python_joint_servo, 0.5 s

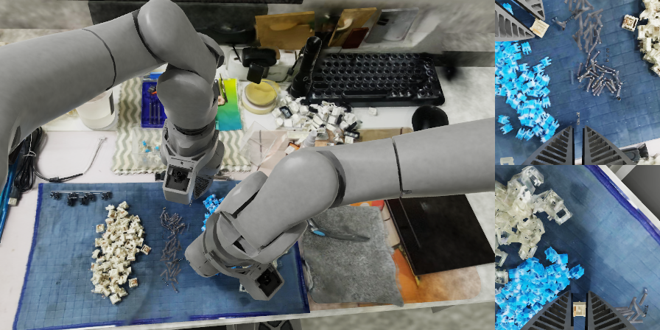R joints 9 -34 -116 -116 -46 34 49, 403 -8 26, 18 16 -97, -64 77 0, 13. L joints -9 3 121 -49 17 -58 -45, 534 7 40, 2 -1 -100, 29 96 0, 9. Camera 179 27 764, 48 -16 -86, -12 -99 12
right.servo_j([0.149, -0.602, -2.027, -2.030, -0.802, 0.591, 0.861])
right.gripper.move(0.013)
left.servo_j([-0.155, 0.056, 2.116, -0.855, 0.295, -1.014, -0.787])
left.gripper.move(0.009)

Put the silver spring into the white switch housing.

right.servo_j([0.136, -0.596, -2.029, -2.015, -0.820, 0.590, 0.850])
right.gripper.move(0.009)
left.servo_j([-0.102, 0.013, 2.120, -0.766, 0.349, -1.036, -0.739])
left.gripper.move(0.011)
